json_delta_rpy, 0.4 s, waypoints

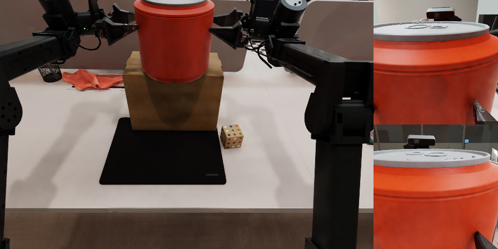R 517 -118 355, 10 99 5, 100 -10 -1, 87. L 520 91 356, 4 -100 6, -100 -4 1, 87. Camera -93 -33 547, 74 -3 -67, -1 -100 3

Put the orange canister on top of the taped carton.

{"right": {"position": {"x": 1.6, "y": -5.0, "z": -0.2}, "rotation": {"roll": 0.5, "pitch": 0.6, "yaw": -0.6}}, "left": {"position": {"x": 1.7, "y": 5.7, "z": 0.3}, "rotation": {"roll": -0.2, "pitch": 0.5, "yaw": 0.8}}}
